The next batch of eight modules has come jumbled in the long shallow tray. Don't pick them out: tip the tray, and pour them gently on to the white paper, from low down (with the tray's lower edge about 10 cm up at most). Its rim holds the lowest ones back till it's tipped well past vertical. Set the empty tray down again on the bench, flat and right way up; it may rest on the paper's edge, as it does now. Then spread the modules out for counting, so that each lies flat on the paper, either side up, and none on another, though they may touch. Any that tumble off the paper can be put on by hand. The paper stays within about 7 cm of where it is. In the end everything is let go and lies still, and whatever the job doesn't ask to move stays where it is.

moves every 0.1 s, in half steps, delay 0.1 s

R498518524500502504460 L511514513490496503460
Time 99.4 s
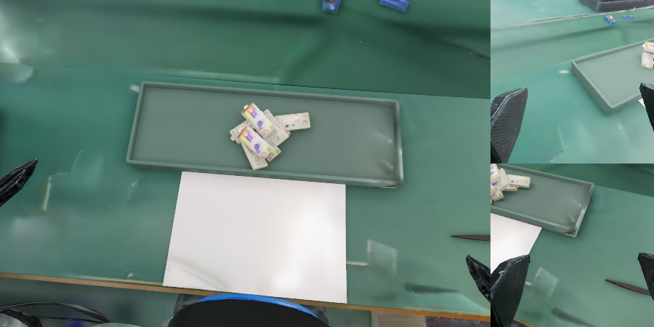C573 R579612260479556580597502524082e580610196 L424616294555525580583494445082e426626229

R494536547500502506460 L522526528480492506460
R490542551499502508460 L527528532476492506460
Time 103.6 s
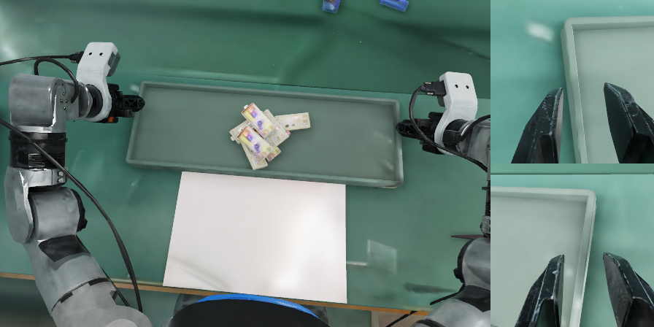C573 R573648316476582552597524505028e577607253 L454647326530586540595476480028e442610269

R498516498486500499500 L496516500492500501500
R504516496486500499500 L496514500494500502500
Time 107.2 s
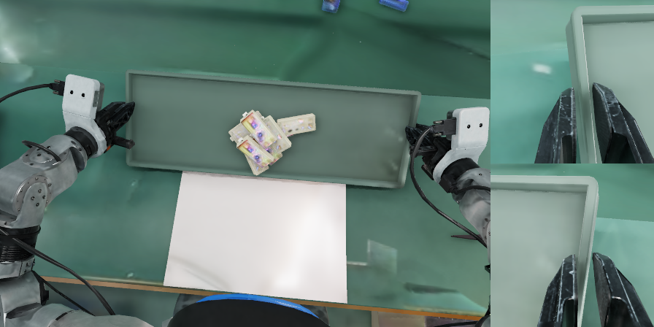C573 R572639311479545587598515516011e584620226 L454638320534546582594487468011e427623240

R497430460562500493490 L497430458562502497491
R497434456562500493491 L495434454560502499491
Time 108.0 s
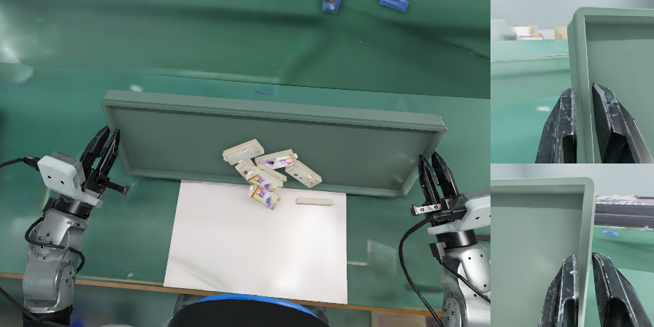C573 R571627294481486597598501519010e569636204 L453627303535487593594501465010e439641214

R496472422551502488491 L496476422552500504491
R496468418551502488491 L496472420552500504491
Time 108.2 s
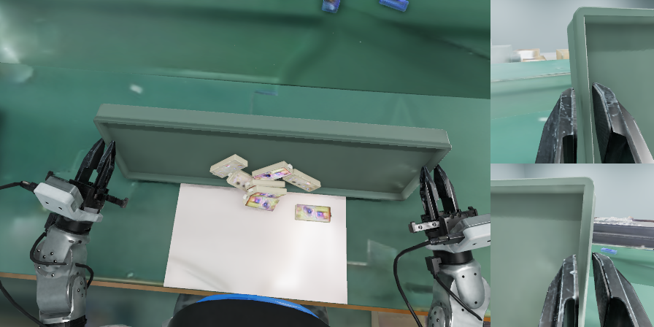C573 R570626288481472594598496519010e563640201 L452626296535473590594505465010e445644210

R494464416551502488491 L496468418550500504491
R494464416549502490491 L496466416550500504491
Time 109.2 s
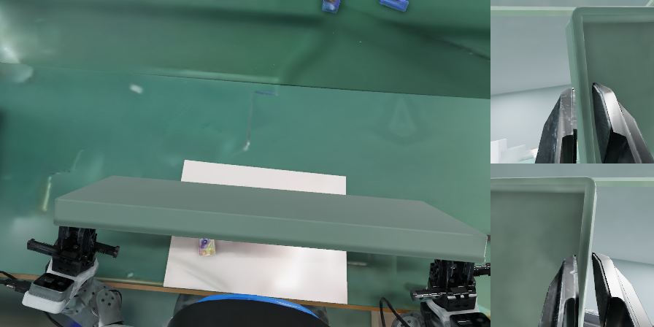C573 R568614262478424562597480510010e551645202 L450616271532425558594521474010e459650209

R502504522486502499491 L502502522486498505491
R504508554470502500491 L504506552470498506491
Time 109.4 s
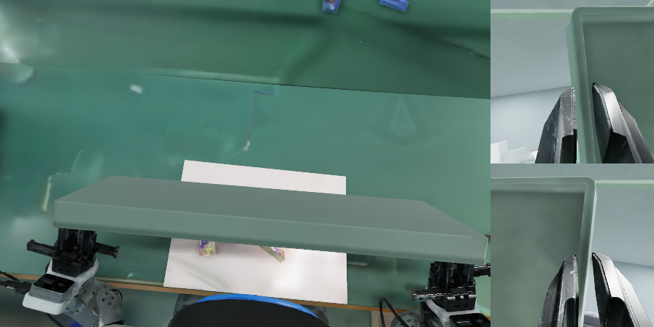C573 R568615262478425562597480510010e551646202 L450616272532425558594521474010e458650210

R506508554470502500491 L506506554470500504491
R506510558468502500491 L506508558468498504491
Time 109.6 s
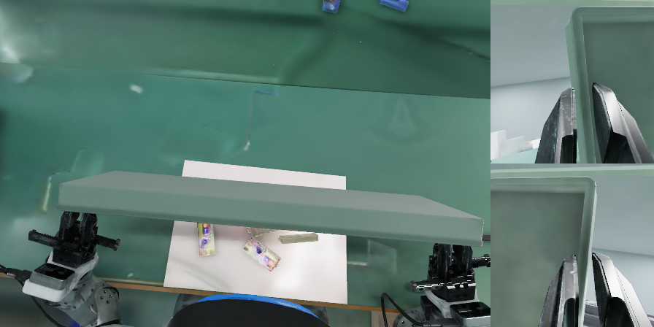C573 R568616269478432570597482513010e552645203 L451617278534433566594519472011e457649210

R505512566464502501491 L507512566464498505491
R504512556470502502491 L506510556468498504491
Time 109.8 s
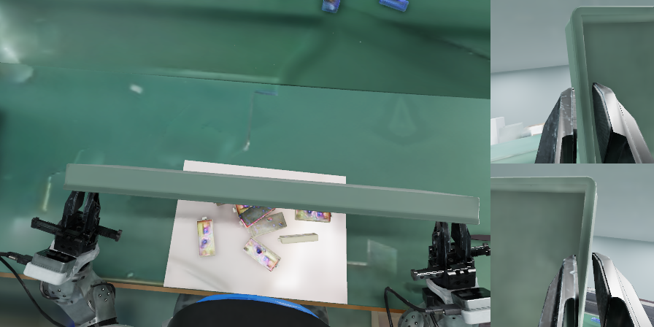C573 R569617275478439577598483514010e555645203 L451618284534440572594517470011e455649211

R504516558468502502491 L506514558468498504491
R505516564466502503491 L507516566466500505491
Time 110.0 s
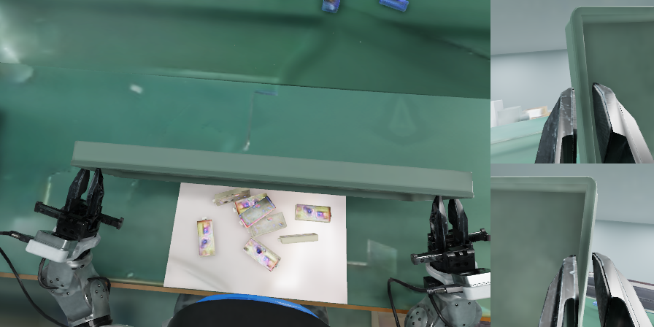C573 R569618280479446582598486516010e557644204 L452619289535447578594515469011e452648212

R504514558470500502491 L506516558470500504491
R505512560468500502491 L507512560468498504491
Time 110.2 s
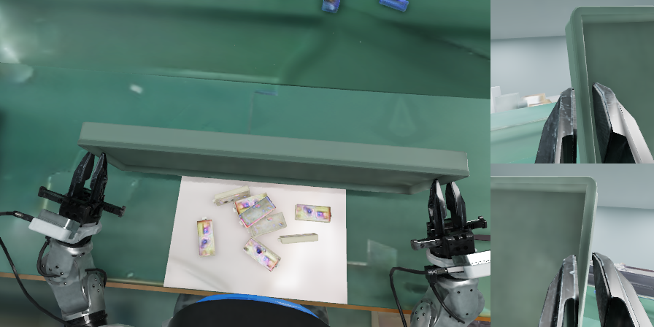C573 R570620286479455587598488517010e560643205 L452621295535456582593513467011e449648214

R505510566466500503491 L507508566466498505491
R504506556470502502491 L506504558470498504491
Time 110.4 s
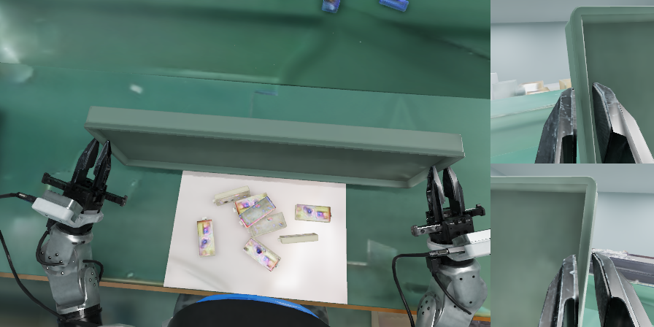C573 R571621292480464591598490518010e564642208 L453621301536465586593511466011e446647217

R504508558468502502491 L504506558468498504491
R505504566466500503491 L505502564466500503491
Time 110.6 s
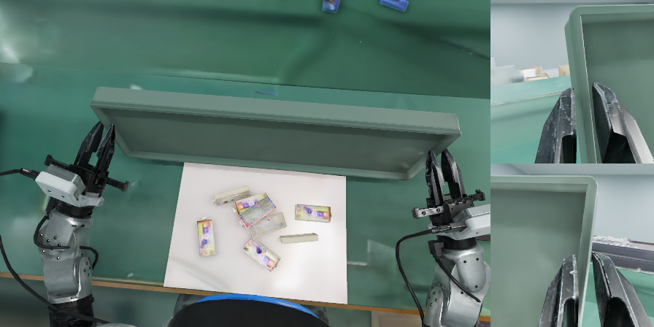C573 R571622298480473594598492519010e568640211 L453622307536474590593509465011e442645221

R504502558470500504491e531484544 L504500556470500502491
R503508544466500505491e529480536 L503508544466500503491e471476544
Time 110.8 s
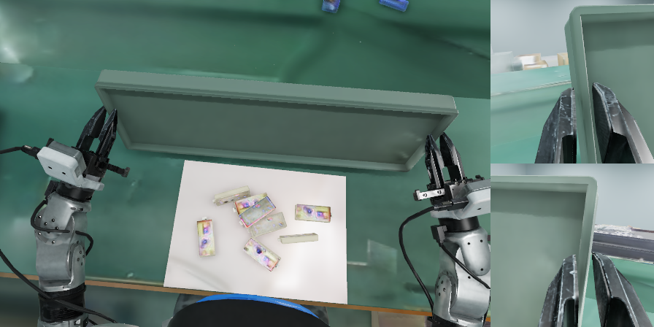C573 R571622304480482596598495519010e571639215 L454622313536483592593507465011e438643226

R505512538460502505491 L503514540458500501491e471470546
R503510540454500504491 L503512538454500504491
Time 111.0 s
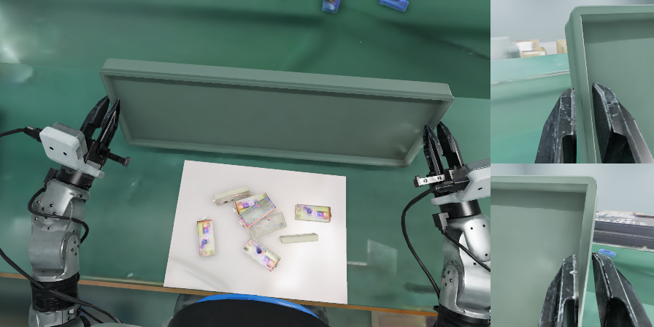C573 R572624308481494598598499519010e574637218 L454623317536495593593503464011e436640231

R501512538454500504491 L501512536454498504491
R501520536452500506491 L501520534452498504491
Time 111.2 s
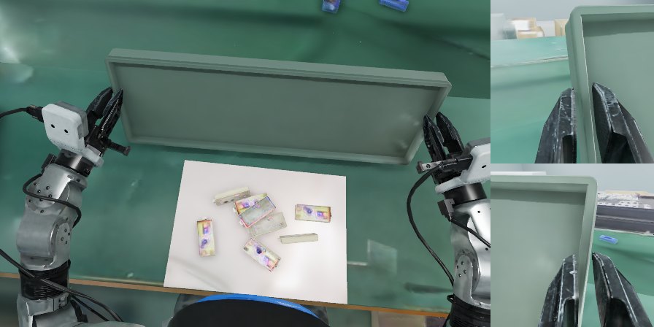C573 R572623312481506598598501519010e577633223 L454623321536507593593500464011e433636236

R503530536450500506491 L501528536450498504491
R502538522450500508491 L500536522448500502491
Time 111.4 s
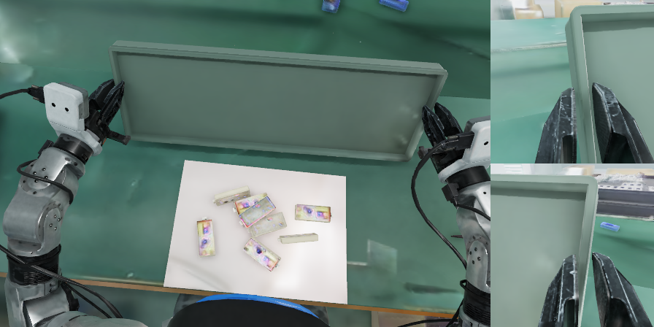C573 R572625316481520596598505518010e580628228 L455625325535521591594496465010e432632242

R501542510448500508491 L499542510448500502491
R500542500450500506491 L498544500450500502491
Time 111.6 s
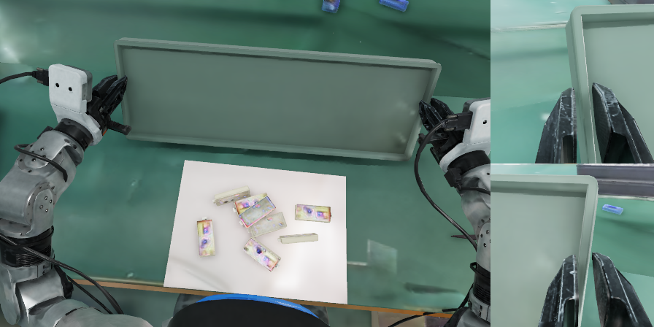C573 R572629318481534592598510517010e581624233 L455628327534535587594492466010e431628248

R500540500450500506491 L498542500450500504491
R500542498454500505491 L498542498454500504491
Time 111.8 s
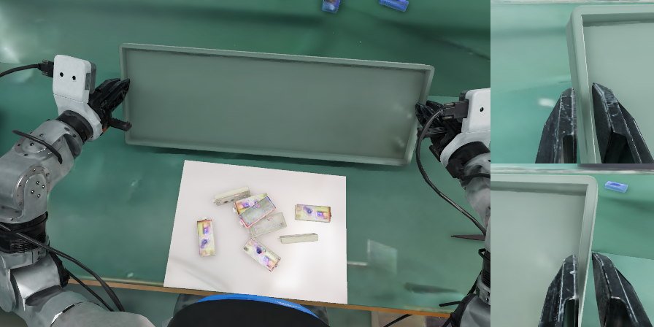C573 R573632319481547586598513515010e581621238 L455631327534547581594488468010e431624252

R500540496458500505491 L498540496458500503491
R500534494466500505491 L498534496466500501491
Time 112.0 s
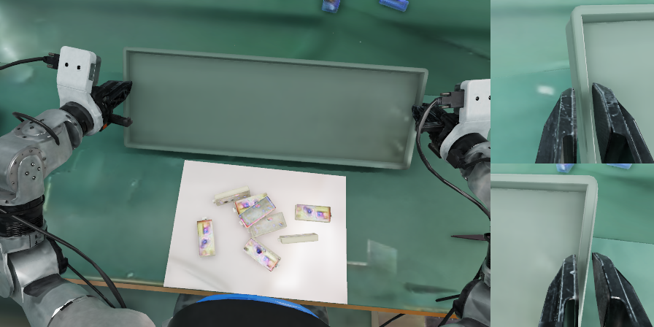C573 R573635319480557579598516513010e581618241 L455634327533558575594486470010e432621256

R500524496474498504491 L496526496474500500491
R500518498480498504491 L496520496480500500491
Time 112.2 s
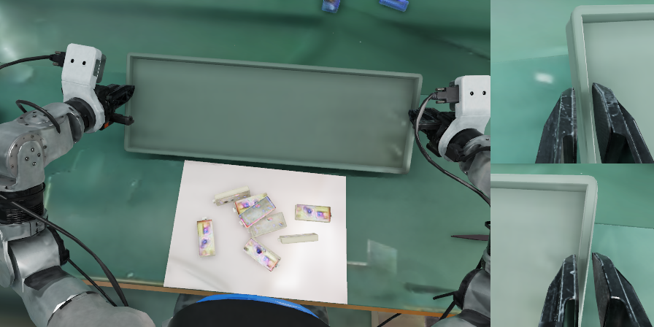C573 R572638318480564574598518511010e581616244 L455637327532565569594484471010e433619258

R500514498484498503491 L496514498484500501491
R500512500486500503491 L496510500484500501491
